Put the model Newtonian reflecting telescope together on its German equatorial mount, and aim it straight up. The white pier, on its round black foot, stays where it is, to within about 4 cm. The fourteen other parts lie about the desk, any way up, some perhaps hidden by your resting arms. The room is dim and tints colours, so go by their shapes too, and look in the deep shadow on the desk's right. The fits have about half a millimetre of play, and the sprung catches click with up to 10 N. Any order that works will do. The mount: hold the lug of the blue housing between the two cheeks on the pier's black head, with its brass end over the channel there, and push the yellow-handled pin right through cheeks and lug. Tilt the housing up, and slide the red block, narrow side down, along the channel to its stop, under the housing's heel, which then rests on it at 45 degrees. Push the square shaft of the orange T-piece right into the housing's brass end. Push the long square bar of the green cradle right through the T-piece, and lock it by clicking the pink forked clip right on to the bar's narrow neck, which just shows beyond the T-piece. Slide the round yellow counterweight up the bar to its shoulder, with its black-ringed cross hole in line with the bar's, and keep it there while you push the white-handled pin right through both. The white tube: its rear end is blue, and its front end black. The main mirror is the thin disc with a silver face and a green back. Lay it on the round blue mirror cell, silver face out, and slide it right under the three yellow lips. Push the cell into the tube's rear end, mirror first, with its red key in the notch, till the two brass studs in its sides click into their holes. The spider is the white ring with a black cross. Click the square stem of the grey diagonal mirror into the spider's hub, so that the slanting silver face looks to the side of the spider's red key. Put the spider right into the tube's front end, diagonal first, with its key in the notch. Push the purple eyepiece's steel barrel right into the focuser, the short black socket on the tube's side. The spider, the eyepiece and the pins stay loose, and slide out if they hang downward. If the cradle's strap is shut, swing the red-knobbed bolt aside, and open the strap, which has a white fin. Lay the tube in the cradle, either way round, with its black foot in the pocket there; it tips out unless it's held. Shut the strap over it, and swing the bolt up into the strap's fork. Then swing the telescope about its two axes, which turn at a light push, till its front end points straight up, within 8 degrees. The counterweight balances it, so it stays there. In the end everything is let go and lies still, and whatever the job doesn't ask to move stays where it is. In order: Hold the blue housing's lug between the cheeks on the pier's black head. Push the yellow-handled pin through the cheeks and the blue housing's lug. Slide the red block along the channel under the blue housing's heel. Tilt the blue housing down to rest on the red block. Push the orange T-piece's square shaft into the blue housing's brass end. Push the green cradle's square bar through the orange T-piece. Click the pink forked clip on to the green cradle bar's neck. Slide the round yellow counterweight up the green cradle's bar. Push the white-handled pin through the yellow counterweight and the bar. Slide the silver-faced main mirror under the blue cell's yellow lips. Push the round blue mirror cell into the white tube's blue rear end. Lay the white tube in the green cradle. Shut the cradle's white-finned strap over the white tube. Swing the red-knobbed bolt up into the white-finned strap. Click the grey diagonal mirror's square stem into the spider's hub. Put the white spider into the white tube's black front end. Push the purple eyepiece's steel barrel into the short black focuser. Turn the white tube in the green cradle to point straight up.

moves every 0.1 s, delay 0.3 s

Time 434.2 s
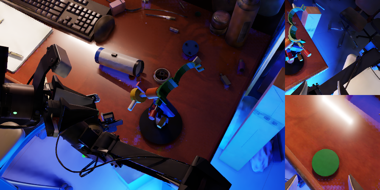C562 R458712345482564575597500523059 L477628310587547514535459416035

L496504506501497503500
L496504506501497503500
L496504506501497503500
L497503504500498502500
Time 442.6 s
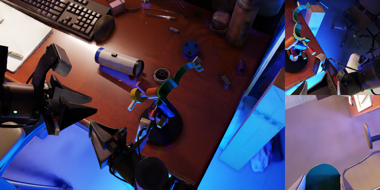C562 R470656313430498571474594477041 L476629311586549516538460416035

R520470503494502523490
R520470503494502523490
R520471504495501523490
R518475503496500520490
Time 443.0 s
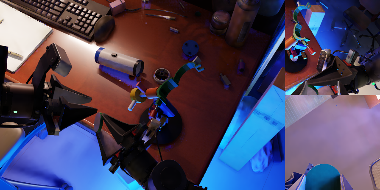C562 R477647313434485574449582472041 L476629311586549516538460416035

R515478502496500517490
R511483501497500513490
R509487501498500511490
R506491500499499507490
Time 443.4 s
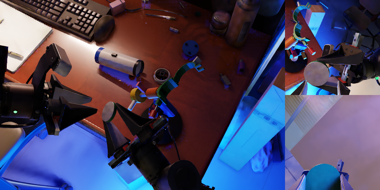C562 R483638314440473576431566469041 L476629311586549516538460416035

R504494499500499504490
R502496499
R501497498
R501497498
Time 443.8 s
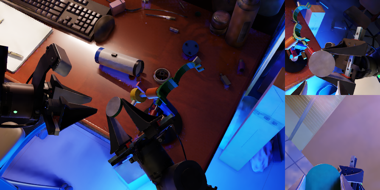C562 R485635315443470576426560468041 L476629311586549516538460416035

R501498499
R501498498
R500498498
R500497498
R500497498
R500497498
R500497498
R500497498
R500497498 L504502502501500500522
R500498498 L508505504501500500522
L510507506502501500512
L510507507
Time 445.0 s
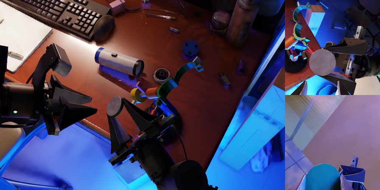C562 R485635315443470576426559468041 L476630311586549516538461416045

L511506506
L510505504
L507502503
L505501502
